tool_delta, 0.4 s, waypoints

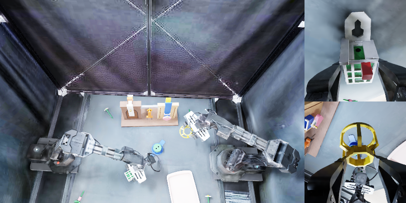R 194 1049 348, -27 96 8, 57 22 -79, 43. L -106 1245 158, -23 96 -14, 52 0 -86, 49. Camera 1267, 1 90 44, 100 -1 0

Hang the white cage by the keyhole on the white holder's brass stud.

R500500500500500500457 L499481434509514486458
